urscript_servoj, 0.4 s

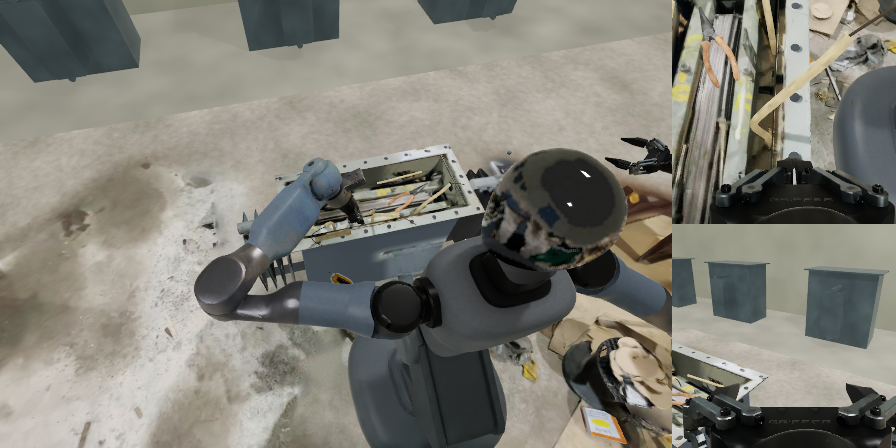R joints -116 38 120 89 50 -28 -81, 301 -569 915, 83 48 -29, 50 -86 2, 103. L joints 143 19 -116 -118 -37 42 64, 362 148 703, 1 -43 -90, -100 -1 0, 5. Camera -167 377 1638, 50 -13 -86, -25 -97 0
servoj([-2.0204, 0.6619, 2.0861, 1.5620, 0.8775, -0.4807, -1.4065]) # right
rq_move(0) # right
servoj([2.4992, 0.3323, -2.0271, -2.0617, -0.6514, 0.7360, 1.1175]) # left
rq_move(242) # left

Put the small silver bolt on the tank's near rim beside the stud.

servoj([2.4232, 0.4296, -1.8403, -2.0750, -0.7532, 0.7279, 0.9232]) # left
rq_move(255) # left
